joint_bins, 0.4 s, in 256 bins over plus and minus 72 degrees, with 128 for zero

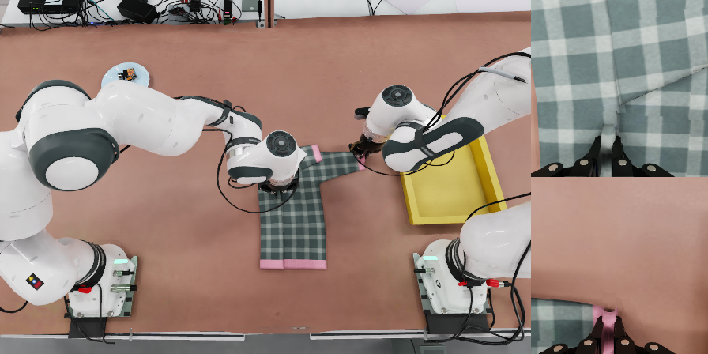R joints -11 16 35 -150 -32 160 48, 366 -318 18, 2 -2 -100, 10 -99 2, 11. L joints -40 36 -26 -115 27 144 -89, 237 -21 22, 1 0 -100, 7 -100 0, 12. Camera -97 5 1028, 36 1 -93, -1 -100 -2

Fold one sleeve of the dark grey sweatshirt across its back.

128 128 128 128 128 127 128 0 128 128 128 128 128 128 128 1
